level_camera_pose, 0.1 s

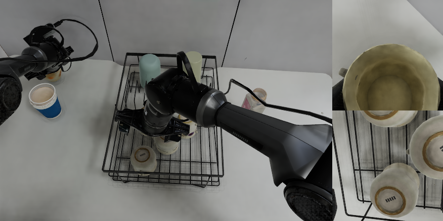R -44 541 286, -22 97 13, 97 24 -10, 90. L -394 617 579, -47 75 46, 69 -2 73, 60. Camera 686, 0 84 55, 100 0 0
R489635321478597513597524490090 L401654395453575546569498573060

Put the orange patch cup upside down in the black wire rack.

R492627328458590511590543489091 L407646393466582545566487574048
